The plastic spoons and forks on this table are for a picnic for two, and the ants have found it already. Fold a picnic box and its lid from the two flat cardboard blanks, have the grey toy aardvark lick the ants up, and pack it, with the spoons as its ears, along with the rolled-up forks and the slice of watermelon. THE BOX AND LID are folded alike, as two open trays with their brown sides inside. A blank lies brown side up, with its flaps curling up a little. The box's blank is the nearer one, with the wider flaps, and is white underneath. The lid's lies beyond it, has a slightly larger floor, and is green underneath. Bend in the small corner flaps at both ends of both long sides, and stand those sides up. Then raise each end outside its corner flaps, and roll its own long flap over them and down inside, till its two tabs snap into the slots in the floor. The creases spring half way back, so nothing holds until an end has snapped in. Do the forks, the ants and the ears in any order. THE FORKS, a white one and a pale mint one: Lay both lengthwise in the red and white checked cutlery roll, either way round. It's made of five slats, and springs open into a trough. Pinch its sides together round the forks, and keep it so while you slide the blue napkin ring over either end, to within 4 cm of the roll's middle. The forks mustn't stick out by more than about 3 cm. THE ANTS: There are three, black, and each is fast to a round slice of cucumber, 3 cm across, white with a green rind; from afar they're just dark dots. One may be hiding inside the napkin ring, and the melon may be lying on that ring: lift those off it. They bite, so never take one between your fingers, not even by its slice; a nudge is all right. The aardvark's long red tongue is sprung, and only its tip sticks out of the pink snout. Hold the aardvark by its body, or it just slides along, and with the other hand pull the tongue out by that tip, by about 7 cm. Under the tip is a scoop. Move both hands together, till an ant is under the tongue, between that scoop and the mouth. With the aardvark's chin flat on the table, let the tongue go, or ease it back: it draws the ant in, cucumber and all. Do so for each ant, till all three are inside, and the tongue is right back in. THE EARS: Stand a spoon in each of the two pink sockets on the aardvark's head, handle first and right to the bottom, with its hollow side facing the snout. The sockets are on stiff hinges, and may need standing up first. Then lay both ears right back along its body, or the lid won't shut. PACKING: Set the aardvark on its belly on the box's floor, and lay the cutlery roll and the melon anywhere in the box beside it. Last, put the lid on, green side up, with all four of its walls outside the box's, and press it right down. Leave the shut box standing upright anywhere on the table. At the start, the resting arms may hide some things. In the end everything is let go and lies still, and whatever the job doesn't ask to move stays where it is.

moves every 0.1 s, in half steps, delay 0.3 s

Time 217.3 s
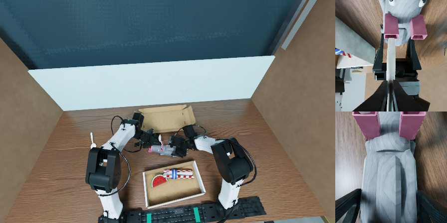C551 R503716341435575512518499598062 L486689338574567496508497600007

R503508495 L499522502
R503508495 L499522502
R503508495 L499524502
R503508495 L499524502
R503508495 L499524502
R503508495 L499522502495500502494
R503508495 L499522502495500502494
R503508495 L499520502
R503508495 L499518502
R503508495 L499518502
R503508495 L499518502
R503508495 L499518502
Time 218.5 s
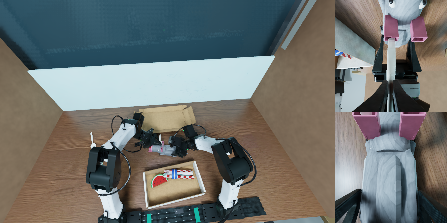C551 R503716341435575512518499598062 L486690338574568496508498600007

R503508495 L499514502
R503508495 L500508500
R503508495
R503508495
R503508495
R503508495
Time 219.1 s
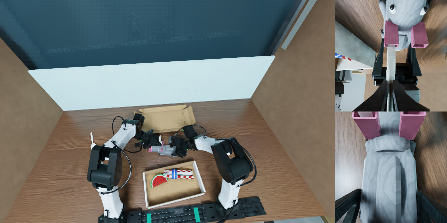C551 R503716341435575512518499598062 L485692339573568494508499600007

R500500500 L498510499496500503494
R498494504 L496520500496500504494
R498494504 L496528500495500506494
R496492507 L495528502495500506494
R496492507 L496518500
R496494507 L497512501
R496494507 L497490501504500502494
R496492507 L497474501508500502494
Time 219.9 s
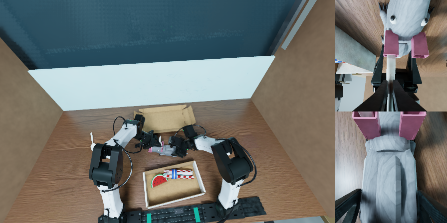C551 R503716341435575512517499598062 L485696339572569492508503600007

R496492507 L497476501508500502520
R496492507 L497476501508500502520
R498492508 L497476501509500500515
R498492508 L499474502507500499500
R497494510 L500474500507500499500
R497494510 L499474502507500499500
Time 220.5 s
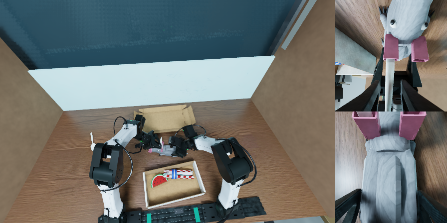C551 R503716340435575512517500599062 L485697339571570492508503600026

R497494510 L499474502507500499500
R497494510 L499474502507500499500
R497494510 L499474502507500499500
R496494512 L471472513507500499500
R496494512 L446474524504498500500
R497496510 L428474533507498499500
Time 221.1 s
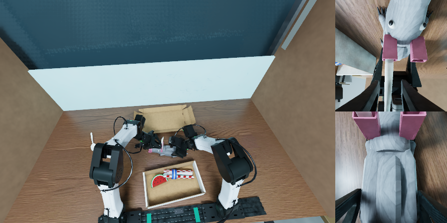C551 R503716340435575511517501599062 L485697339571570492508503600026

R497496510 L421478539512500499500
R497496510 L419500529510506507500
R497496510 L415514527510512516500
R497496510 L437518524510512516500
R497496510 L447518521512516526500
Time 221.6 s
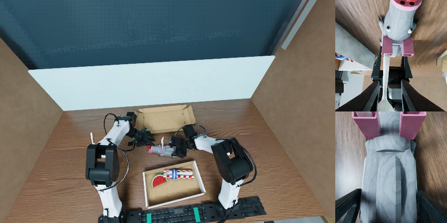C551 R503716340435576510517501599062 L474691341571570494505503600026

R497496510 L455518514509518536500
R499496511 L449518517511520546500
R500496509 L442522518510520552500
R501496507 L438514516512518553500
R502496505 L437502515515518555500
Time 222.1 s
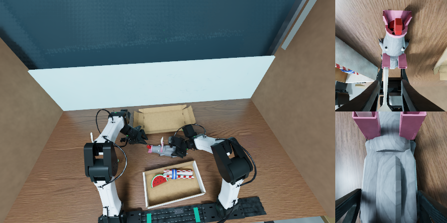C551 R503716340436576510517501599062 L462691344558581494512499599026

R502496505 L433510509515518556500
R500496504 L433516505512520557500
R500498504 L432510507515520556500
R500498504 L431504508516520557500
R500498504 L428502507516518557500
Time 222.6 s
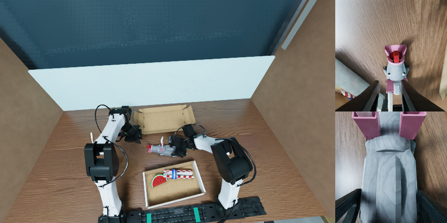C551 R503716341436576511517501599062 L454693345532594494521499598026

R500498504 L428502505516518557500
L428504505516518557500
L427502504516518557500
L428500502516518557500
L428496502516518557500
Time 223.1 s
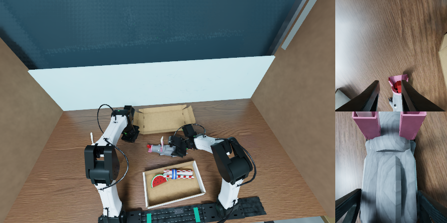C551 R503716341436576511517500598062 L443695348501600504532496595026

L428494502518518558500
L428494502518516558500
L427494499516516557500
L428492498516516557500
L426492497516514557500
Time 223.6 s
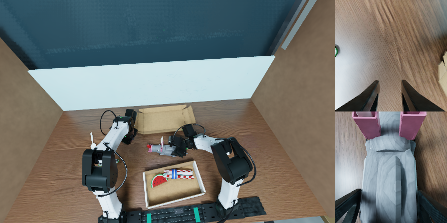C551 R503716341436576511517500598062 L433697350472594520542493590026

L420490494516512557500
L410494493506518546500
L399498492497522537500
L395500495491524527500
L406512496486528520500
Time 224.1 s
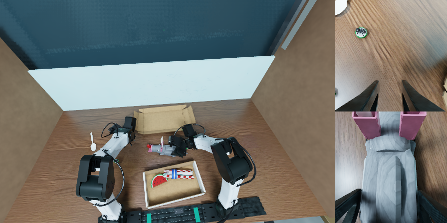C551 R503716341436576511517500598062 L422698354450576541553489584026

L418524499483534512500
L420534503483536507500
L441534502482532505500
L445532508484534505500
R501498498 L441528515488536505500
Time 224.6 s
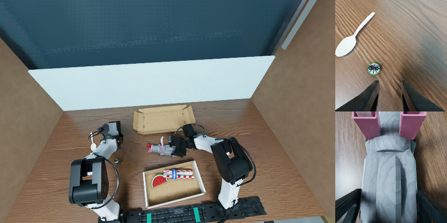C551 R503716341436576511517500598062 L402698355446568549563494578026

R499500497 L427518522493536505500
L441514520494530504500
L441508529496532504500
R502500496 L433500536500534504500
R503502495 L416502534500536504500
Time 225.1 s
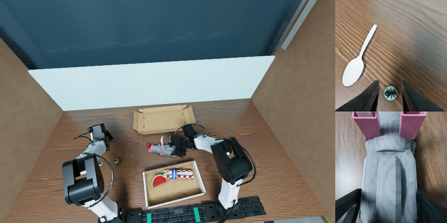C551 R502716341436576511517500598062 L387701356454570555575498566026

R503502495 L431504526498532504500
R501502494 L440506526498526504500
R502502492 L446506527498522504500
R502502492 L444510523499516502500
R504504493 L447510516499512502500
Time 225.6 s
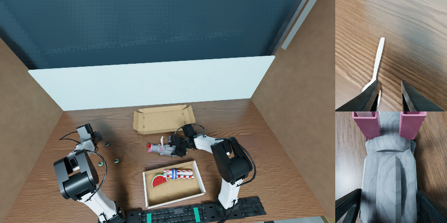C551 R502716341436576512517500598062 L374702359461570560583499556026

R504504493 L455510514499512502500
R502504492 L462506513499510502500
R502504492 L470506512499508502500
R503504490 L478504509499506502500
R503504490 L485506508
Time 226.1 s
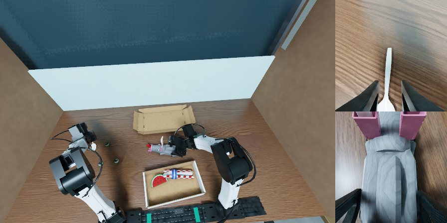C551 R502716342436576512517499598062 L364703362465570562587499550026

R503504490 L490510506497504501500
R504504491 L494514504
R504504491 L496518503496504498500
R503504490 L501520503496506498500
R503504490 L504524502496506498500
